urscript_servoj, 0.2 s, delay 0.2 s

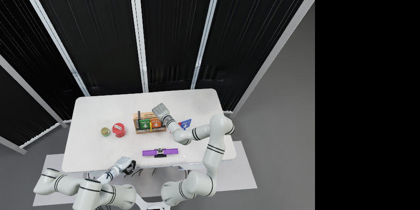R joints 82 -53 20 -125 5 56 -70, 436 -75 242, -2 21 -98, 84 53 10, 0, tips -12 101 98, -30 107 128, -29 87 77, -41 86 60, -60 81 54. L joints -19 -82 5 -124 66 53 46, 176 109 40, -39 -64 -67, 89 -45 -8, 12, tips 14 97 106, 40 109 135, 36 84 80, 49 85 63, 64 81 53. Camera -121 -46 1233, 55 -2 -83, -6 -100 -1
servoj([1.4304, -0.9205, 0.3480, -2.1740, 0.0895, 0.9693, -1.2272]) # right
rq_move(255) # right
set_thumb([-0.012, 0.101, 0.098]) # right
set_index([-0.030, 0.107, 0.128]) # right
set_middle([-0.029, 0.087, 0.077]) # right
set_ring([-0.041, 0.086, 0.060]) # right
set_little([-0.060, 0.081, 0.054]) # right
servoj([-0.3323, -1.4353, 0.0793, -2.1561, 1.1514, 0.9320, 0.7954]) # left
rq_move(225) # left
set_thumb([0.014, 0.097, 0.106]) # left
set_index([0.040, 0.109, 0.135]) # left
set_middle([0.036, 0.084, 0.080]) # left
set_ring([0.049, 0.085, 0.063]) # left
set_little([0.064, 0.081, 0.053]) # left

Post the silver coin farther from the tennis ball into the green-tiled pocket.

servoj([0.8894, -0.8222, 0.4564, -2.1808, -0.5919, 0.6391, -1.0163]) # right
set_index([-0.030, 0.106, 0.128]) # right
set_little([-0.060, 0.081, 0.055]) # right
servoj([-0.2183, -1.4469, 0.0878, -2.1593, 1.1630, 0.9396, 0.6335]) # left
rq_move(210) # left
set_thumb([0.014, 0.097, 0.105]) # left
